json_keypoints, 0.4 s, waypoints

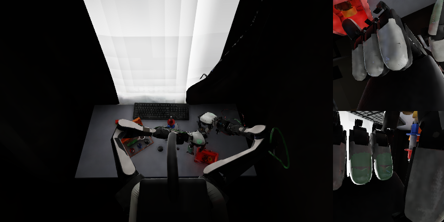R 395 -224 96, -31 59 -74, -88 -47 -1, 30, tips 37 97 76, 40 45 84, 18 74 8, 34 71 -5, 48 69 -18. L 231 -175 79, -66 -24 -71, 39 -92 -5, 39, tips 29 -102 90, 32 -40 97, 16 -73 20, 28 -76 2, 48 -71 -4. Camera -169 15 1170, 55 1 -83, 2 -100 0
{"right": {"points": [431.7, -295.1, 184.8, 416.8, -212.3, 95.8, 373.0, -235.4, 95.3], "thumb": [37.5, 97.1, 75.8], "index": [40.2, 44.6, 84.0], "middle": [17.9, 73.8, 8.2], "ring": [34.2, 71.4, -5.4], "little": [47.8, 69.4, -17.8]}, "left": {"points": [310.0, -145.9, 164.2, 242.1, -202.4, 77.7, 219.0, -148.1, 80.6], "thumb": [28.7, -101.5, 89.8], "index": [32.3, -39.7, 96.8], "middle": [15.9, -72.8, 20.3], "ring": [28.0, -76.0, 2.2], "little": [47.7, -71.4, -3.9]}}

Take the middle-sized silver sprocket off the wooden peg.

{"right": {"points": [431.8, -294.9, 184.9, 411.5, -215.0, 95.7, 378.4, -232.5, 95.4], "thumb": [37.5, 97.3, 75.9]}, "left": {"points": [338.6, 25.7, 148.0, 273.7, -41.3, 65.5, 242.5, 16.8, 69.4], "thumb": [28.7, -101.4, 89.8]}}
